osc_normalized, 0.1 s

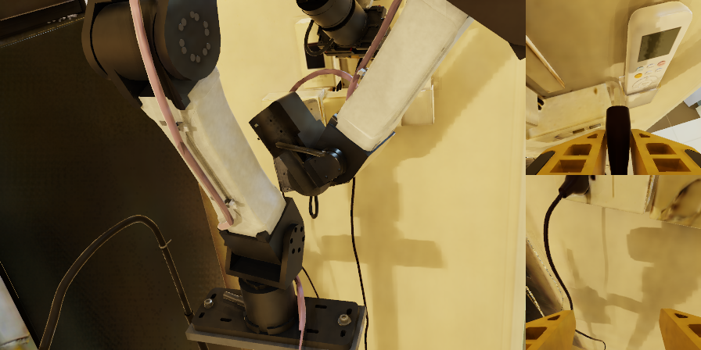R 273 227 1343, 88 29 -37, 33 -94 7, 54. L 355 129 1495, 75 -20 -63, -26 -96 0, 15. Camera -403 -8 1687, 81 39 -44, 34 -92 -18

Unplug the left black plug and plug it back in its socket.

[-0.068, -0.123, -0.026, -0.010, 0.025, 0.103, -0.15, 0.000, 0.000, 0.000, 0.000, 0.000, 0.000, 1.00]
